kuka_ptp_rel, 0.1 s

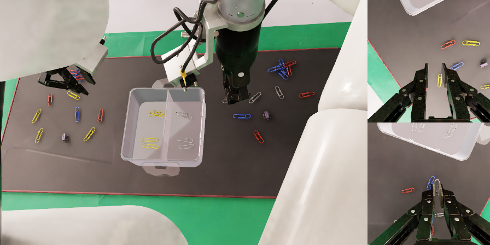R joints 123 -67 -95 68 -82 -78 26, 423 -132 80, 1 13 -99, 95 31 5, 7. L joints -126 79 101 -45 78 82 -6, 464 144 70, 0 -8 -100, -89 45 -3, 20. Camera 4 -205 865, 42 18 -89, 5 -98 -17

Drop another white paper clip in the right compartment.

R: PTP_REL {A1 -0.06, A2 -1.78, A3 0.49, A4 -1.30, A5 0.60, A6 0.11, A7 -0.21}
R: GRIP(0.0)
L: PTP_REL {A1 0.36, A2 0.31, A3 0.45, A4 1.64, A5 0.52, A6 0.12, A7 1.66}
L: GRIP(19.9)
